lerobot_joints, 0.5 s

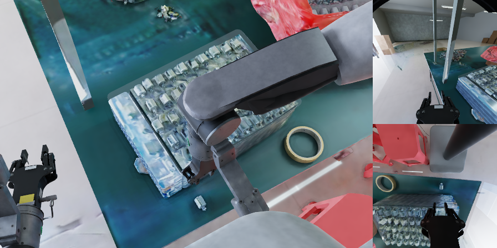R joints 106 45 -119 -124 -4 -15 69, 276 -122 144, -1 0 -100, -3 100 0, 27. L joints 10 34 17 -125 -34 32 14, 469 151 181, 88 -29 -37, -31 -95 0, 33. Camera 100 19 841, 38 -22 -90, -50 -87 0
{"right_j1.pos": 105.7, "right_j2.pos": 44.7, "right_j3.pos": -118.8, "right_j4.pos": -123.8, "right_j5.pos": -3.6, "right_j6.pos": -15.3, "right_j7.pos": 69.0, "right_grip.pos": 39, "left_j1.pos": 10.0, "left_j2.pos": 33.8, "left_j3.pos": 16.6, "left_j4.pos": -124.6, "left_j5.pos": -34.5, "left_j6.pos": 32.1, "left_j7.pos": 14.3, "left_grip.pos": 47}

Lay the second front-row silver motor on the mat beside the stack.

{"right_j1.pos": 109.9, "right_j2.pos": 44.6, "right_j3.pos": -122.3, "right_j4.pos": -113.9, "right_j5.pos": -3.3, "right_j6.pos": -26.6, "right_j7.pos": 66.4, "right_grip.pos": 37, "left_j1.pos": 10.0, "left_j2.pos": 33.8, "left_j3.pos": 16.6, "left_j4.pos": -124.6, "left_j5.pos": -34.5, "left_j6.pos": 32.1, "left_j7.pos": 14.3, "left_grip.pos": 48}
